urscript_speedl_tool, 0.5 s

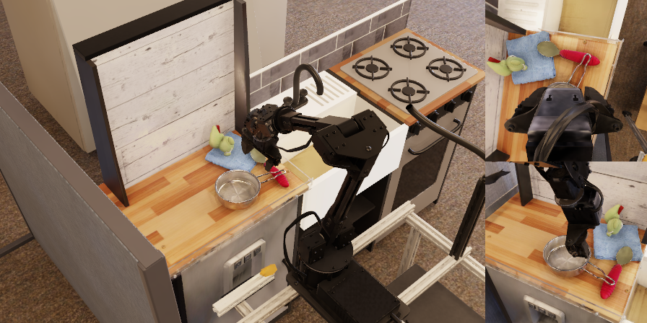R 37 890 907, -4 94 33, 75 24 -62, 46. Camera 1134, 0 71 71, 100 0 0

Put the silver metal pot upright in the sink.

speedl(in_tool([0.019, 0.000, 0.051, -0.28, -0.19, 0.48]), a=5)
rq_move(54)
